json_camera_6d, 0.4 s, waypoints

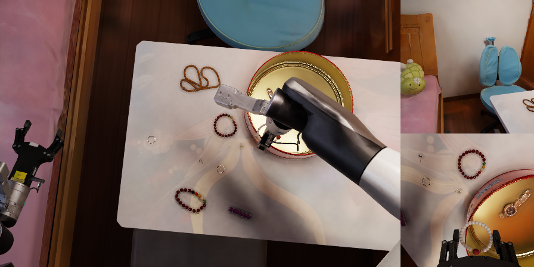R 162 -3 1189, -3 15 99, 45 -88 15, 54. L -360 -6 1138, 26 -86 43, 96 25 -7, 69. Camera 1303, 0 -17 -99
{"right": {"position": [0.162, -0.003, 1.189], "rotation": [-0.894, -0.446, 0.037, 0.446, -0.883, 0.147], "gripper": 0.054}, "left": {"position": [-0.360, -0.006, 1.138], "rotation": [0.045, -0.435, -0.899, 0.965, 0.253, -0.074], "gripper": 0.069}}

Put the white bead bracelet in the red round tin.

{"right": {"position": [0.240, -0.028, 1.235], "rotation": [-0.907, -0.415, 0.071, 0.422, -0.894, 0.149], "gripper": 0.014}, "left": {"position": [-0.360, -0.006, 1.138], "rotation": [0.043, -0.435, -0.900, 0.965, 0.251, -0.075], "gripper": 0.069}}
